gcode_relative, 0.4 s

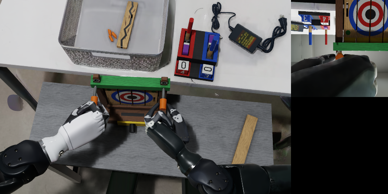R 414 29 144, 94 3 -35, -4 100 -1, 15, tips -29 90 166, -31 131 175, -32 98 117, -51 101 113, -69 103 108. L 406 195 143, 94 2 -35, 2 -100 0, 14, tips -12 101 167, -14 138 177, 0 104 118, 20 108 119, 38 109 119. Camera 150 50 875, 36 3 -93, 8 -100 0

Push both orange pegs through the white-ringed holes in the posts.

T1 G91 G1 X5.2 Y-0.5 Z1.5 A0.0 B-0.9 C1.7 S0.0
T2 G91 G1 X4.8 Y-0.9 Z0.8 A0.3 B-0.3 C-2.8 S0.0
